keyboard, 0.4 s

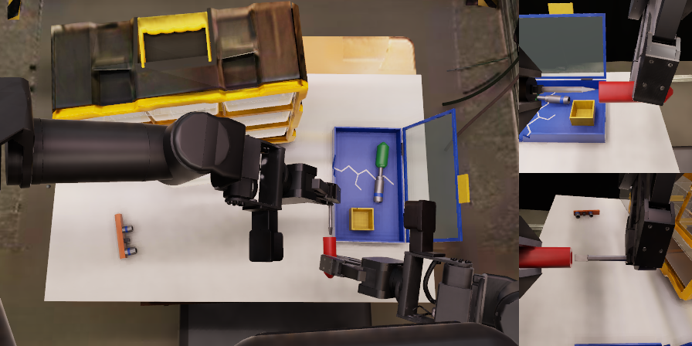R 125 794 -9, -70 69 20, 71 71 1, 20. L 119 788 108, 71 70 -8, -71 71 1, 23. Camera 975, 0 98 18, 100 0 0

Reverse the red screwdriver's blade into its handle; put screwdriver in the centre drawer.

R> x20 L> f1 s32 x23
